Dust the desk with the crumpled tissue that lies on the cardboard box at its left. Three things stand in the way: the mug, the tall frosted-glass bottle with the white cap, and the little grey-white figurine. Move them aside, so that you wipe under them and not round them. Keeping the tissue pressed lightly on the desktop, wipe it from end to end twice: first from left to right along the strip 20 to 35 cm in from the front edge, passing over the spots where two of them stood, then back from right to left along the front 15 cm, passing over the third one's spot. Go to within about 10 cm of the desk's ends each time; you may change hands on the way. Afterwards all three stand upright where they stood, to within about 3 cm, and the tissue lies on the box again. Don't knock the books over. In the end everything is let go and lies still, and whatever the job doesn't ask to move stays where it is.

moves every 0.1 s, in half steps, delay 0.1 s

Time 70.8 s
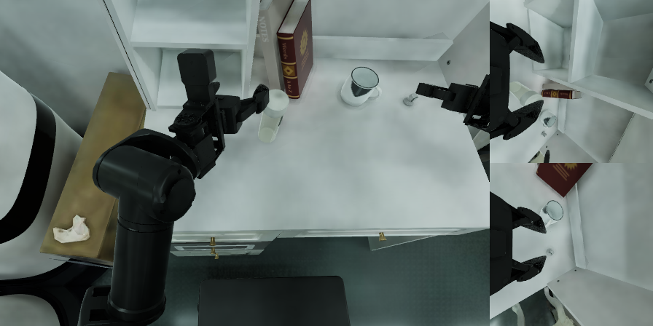C566 R631642366512568572599500484061e656596243 L512626354530544585595476478093e468620226

L568516494491506519500e495486548
L556518491491506519500e495484542
L547518487491506519500e496484540
L533516490493504520500e496486536
L525514490495504518500e498486530
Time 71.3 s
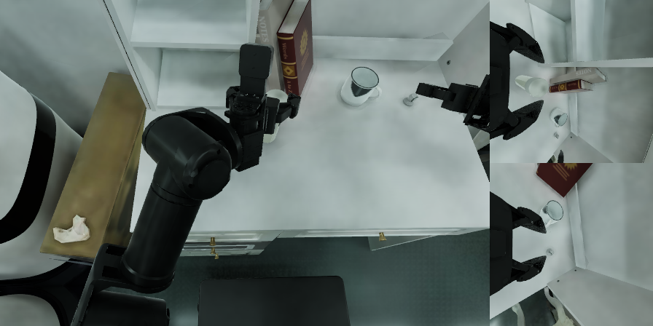C566 R631642366512568572599500484061e656596243 L525630351525555580597491476093e467617237

L519512491497502516500e497488524
L511510491497502512500e497490518
L510506493497502510500e497492514
L502504498498500506500e498494508
Le498498502
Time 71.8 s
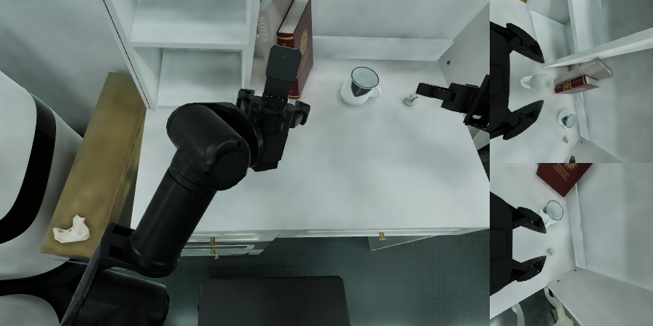C566 R631642366512568572599500484061e656596243 L528632349520559578597500475093e466615242

hold
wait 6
L502510504
L502518506
L502520506
L502518504
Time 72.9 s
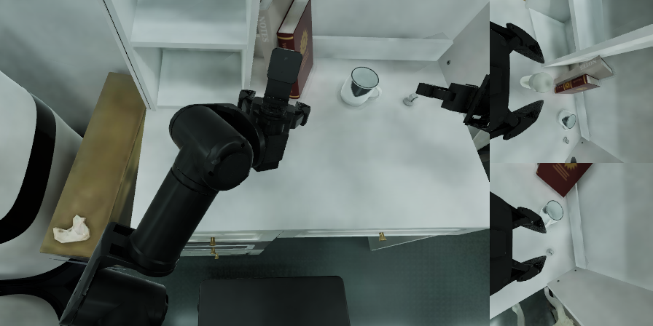C566 R631642366512568572599500484061e656596243 L528635350520559578597500475093e466614242

L502518506
L500518506
L500516504
L502512504
L502512504
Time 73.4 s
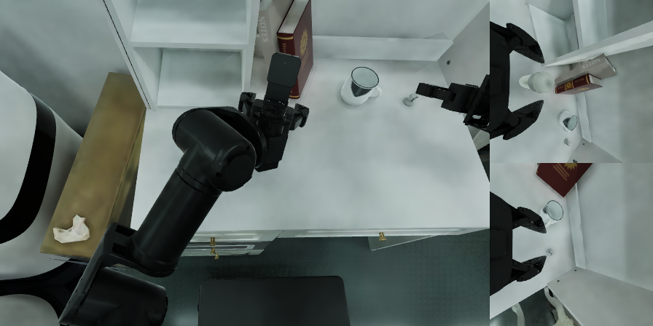C566 R631642366512568572599500484061e656596243 L529639352520559578597500475093e466615242

L502512504
L500510504
L500508502
L500508502
L500506502
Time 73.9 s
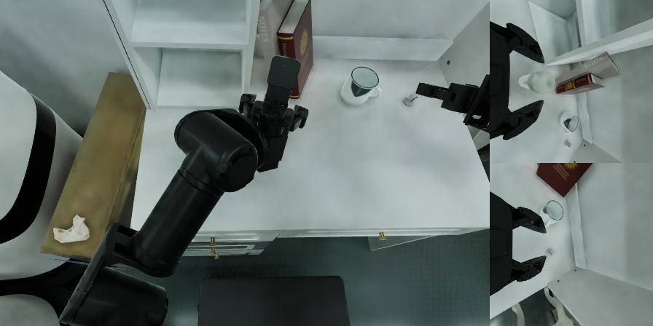C566 R631642366512568572599500484061e656596243 L529641353520559578597500475093e466615242

L500508502
L500508504
L500508502
L500506502
L500506504
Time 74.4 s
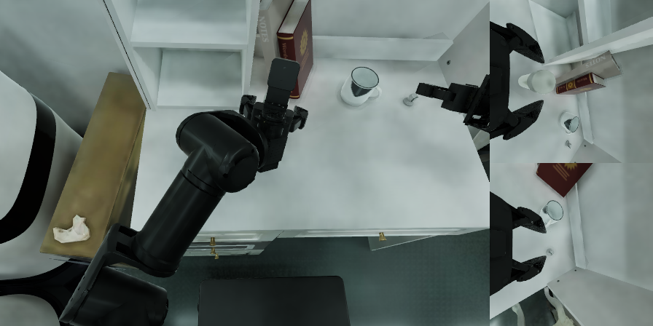C566 R631642366512568572599500484061e656596243 L529642353520559578597499475093e466615241

L500508504
L500508504
L500506504
hold
hold
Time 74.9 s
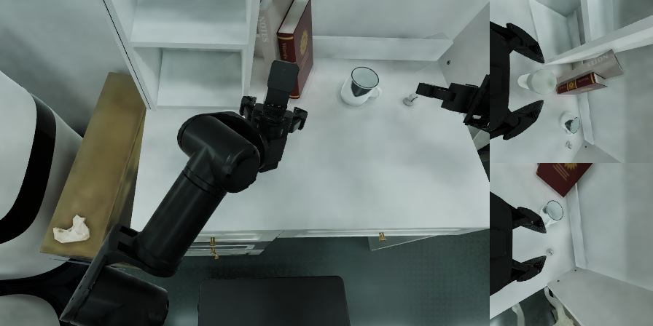C566 R631642366512568572599500484061e656596243 L529644354520559578597499475093e466615241

hold
hold
L500500500502500500460
L500500500500500500460
L502502498500500500460
L500498500500500500477
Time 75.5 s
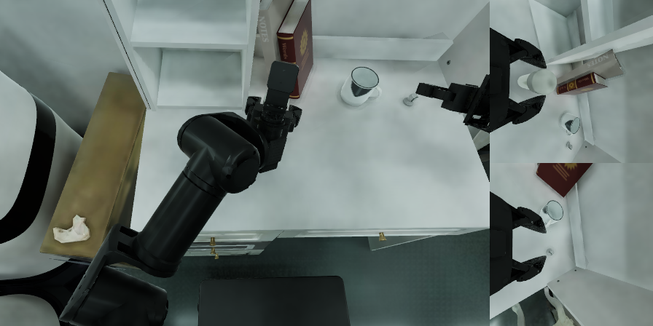C566 R631642366512568572599500484061e656596243 L529644354520559578597500475061e466615242

L502498500500500500488
L502498500500500500488
L502498502500500500488
L494472502
L486446505
L479448513
L475468516504496500490
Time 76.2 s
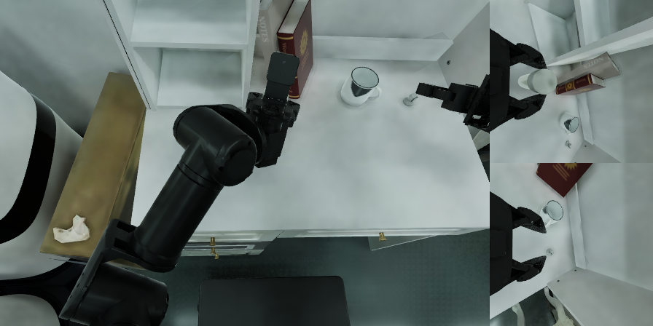C566 R631642366512568572599500484061e656596243 L527638355520559578597500475061e466614243

L473486510
L473486510500496500490
L471486510
L471486510500496500490
L471486510
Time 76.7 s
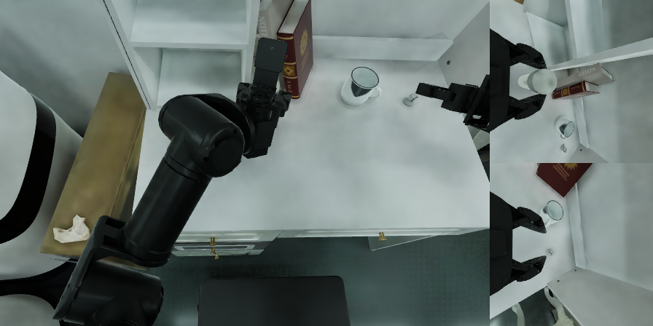C566 R631642366512568572599500484061e656596243 L521635357518559579598500478061e464612244

L477488509500496500490
L473494510
L471500510500496500490
L467500512500494502490
L469500512500494500490
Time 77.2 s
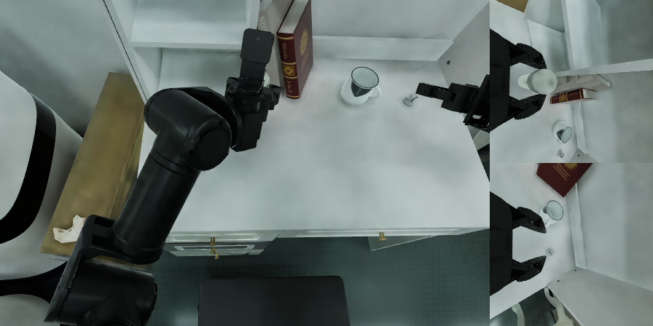C566 R631642366512568572599500484061e656596243 L515633359515559579598500481061e462611245

L469500512500494500490
L467500512500494500490
L467502510500494502490
L467500510500494502490
L478500507
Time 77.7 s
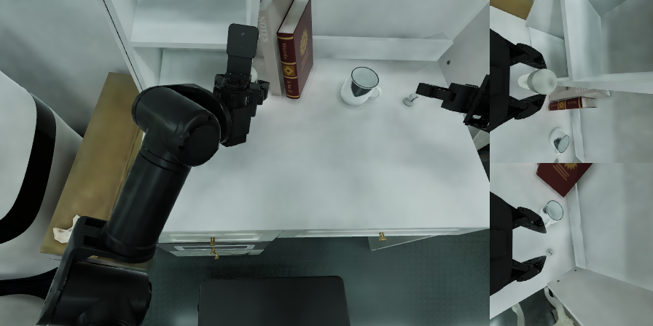C566 R631642366512568572599500484061e656596243 L508633361512559580599500486061e461610245

L479500511500496500490
L475502516500496500490
L469502518500494500490
L469500516500494500490
L471500516502494500490
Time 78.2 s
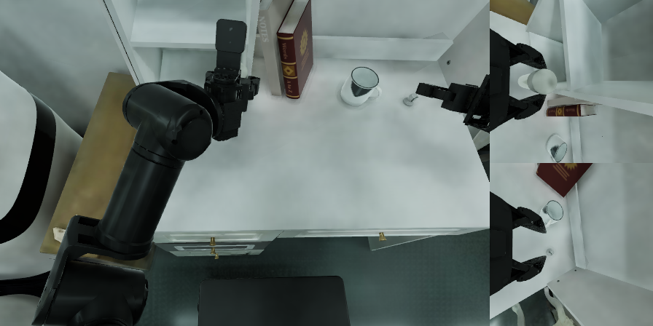C566 R631642366512568572599500484061e656596243 L503634364509559580599500489061e459610245

L469500518502494500490
L471504516500494500490
L469502516500494502490
L481500511
L481500513500496500490
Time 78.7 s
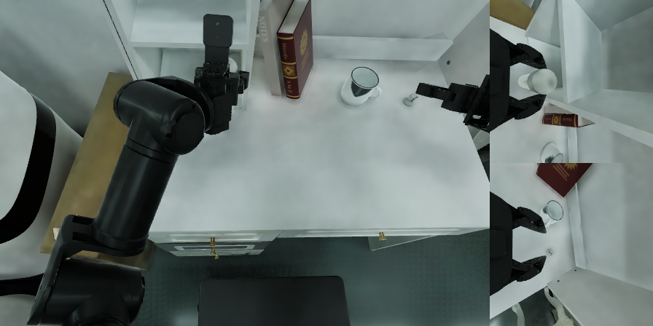C566 R631642366512568572599500484061e656596243 L497634368505559581600500493061e459609246

L479502517
L475502522500494500490
L473502522500494502490
L477502521500494500490
L479504521
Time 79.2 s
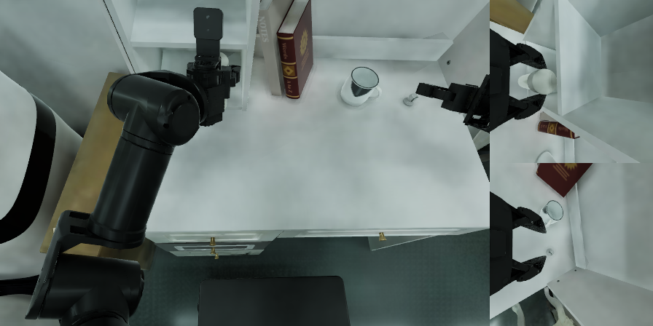C566 R631642366512568572599500484061e656596243 L491635373502559581600500498061e459607248

L477504521500496500490
L475504520500494500490
L485502513
L487502513500496500490
L485502515
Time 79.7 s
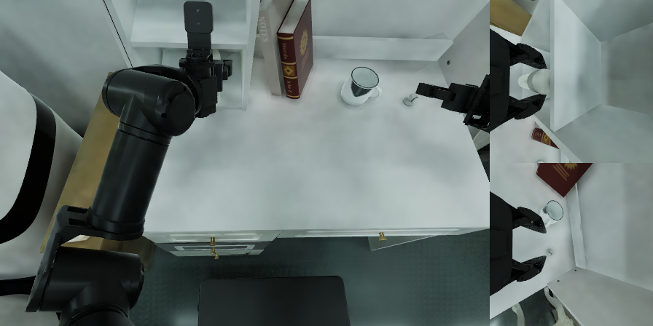C566 R631642366512568572599500484061e656596243 L486635377499559581600500501061e459606250

L483504517500496500490
L483504515
L487502513500496500490
L489502513
L489502513
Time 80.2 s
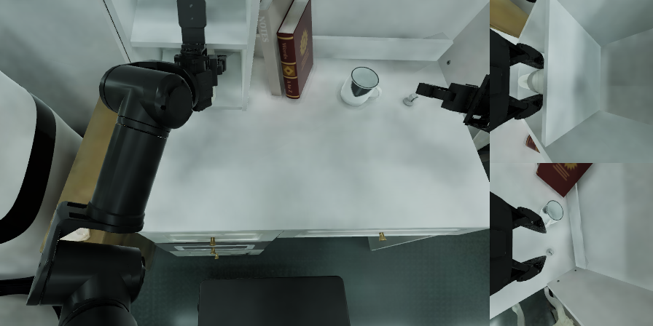C566 R631642366512568572599500484061e656596243 L483636380497559581600500504061e459605252

L489502511500498500490
L489502509
L491502509500498502490
L493502508
L494502506500498500490
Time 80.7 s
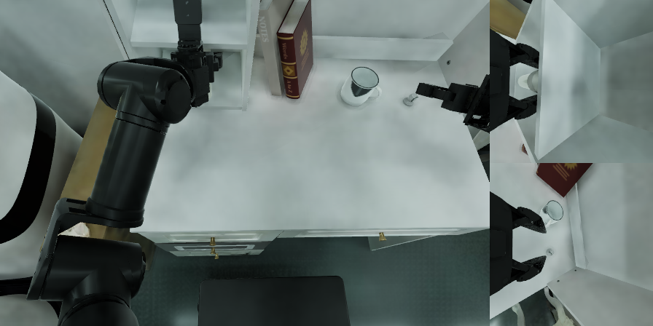C566 R631642366512568572599500484061e656596243 L480637383495559581600500506061e459604254

L494500506
L494500504
L496502504
L496506502
L496508502
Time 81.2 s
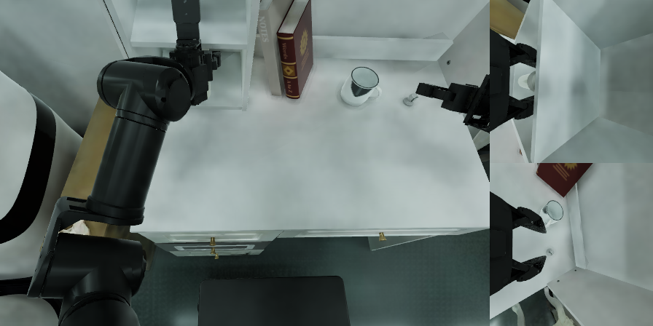C566 R631642366512568572599500484061e656596243 L480637384495559581600500506061e460603254

L496508502
L496508502500498500490
L494508502
L496510502
L498512500
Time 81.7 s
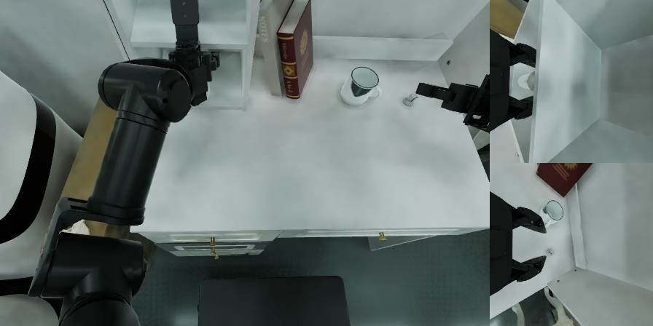C566 R631642366512568572599500484061e656596243 L479639384494558581600500507061e460603254

L498510500
L500506500
hold
hold
hold
L500502500498498500533
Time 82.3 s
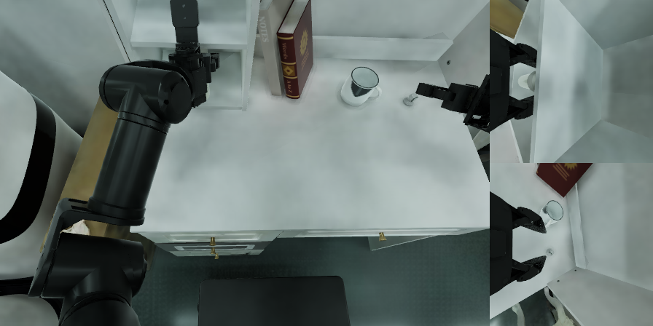C566 R631642366512568572599500484061e656596243 L478640384494559581600500507061e460604254

L500500500498498500533
L500498500500500500527
L498500498500500500511
L499482480
L502464462
